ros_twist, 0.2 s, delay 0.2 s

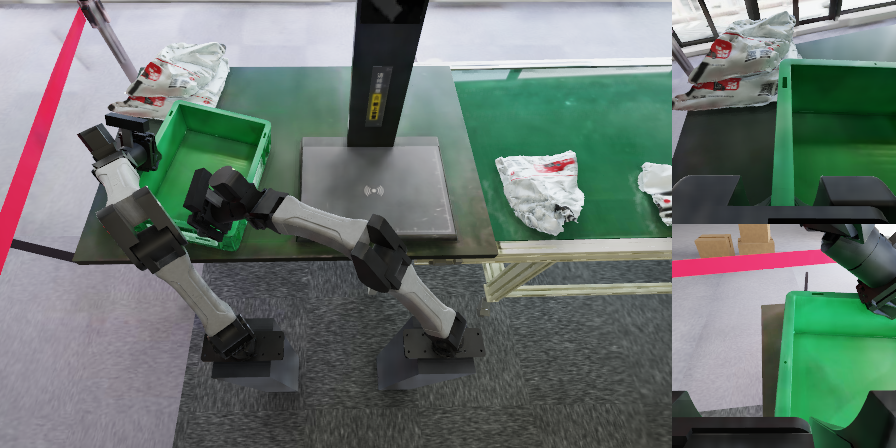R 267 341 142, 10 89 -46, 99 -11 0, 53. L 501 525 118, 85 -10 -51, -18 -98 -11, 15. Camera -140 34 914, 47 -2 -88, -2 -100 1

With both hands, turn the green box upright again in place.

right_twist: {linear: {x: -0.007, y: 0.003, z: 0.004}, angular: {x: 0.01, y: -0.01, z: -0.01}}
right_gripper: {position: 0.052}
left_twist: {linear: {x: -0.012, y: 0.024, z: -0.012}, angular: {x: -0.02, y: 0.05, z: 0.08}}
left_gripper: {position: 0.050}
